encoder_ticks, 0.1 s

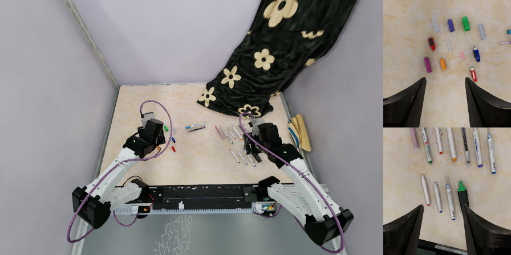R joints 21 43 43 -47 5 3, 206 -241 151, 65 17 -74, 26 -96 1, 60. L joints -31 58 49 -42 -29 -31, 252 238 155, 71 14 -69, 19 -98 0, 59. Camera -159 27 963, 50 2 -87, -1 -100 -3
2288,2539,2539,1517,2108,2086,60,1701,2711,2607,1566,1721,1700,59

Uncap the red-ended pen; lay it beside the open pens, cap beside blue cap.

2292,2533,2558,1538,2101,2088,60,1701,2711,2606,1558,1723,1700,60
